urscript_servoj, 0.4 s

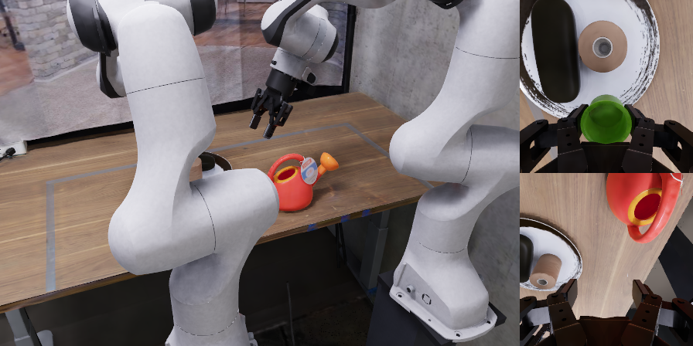R joints -33 1 46 -133 36 128 25, 473 -56 209, -10 47 -88, -99 -14 3, 61. L joints 7 24 -15 -113 11 137 46, 613 179 122, 2 1 -100, -96 26 -2, 41. Camera -528 386 760, 77 -34 -53, -40 -92 1
servoj([-0.5817, 0.0170, 0.7954, -2.3231, 0.6358, 2.2393, 0.4386]) # right
rq_move(73) # right
servoj([0.1295, 0.4231, -0.2646, -1.9756, 0.1868, 2.3973, 0.8066]) # left
rq_move(131) # left

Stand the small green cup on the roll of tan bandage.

servoj([-0.5844, -0.2387, 0.7519, -2.5292, 0.8038, 2.2397, 0.3970]) # right
servoj([0.1089, 0.3978, -0.2912, -1.9683, 0.1521, 2.3408, 0.7756]) # left
rq_move(250) # left
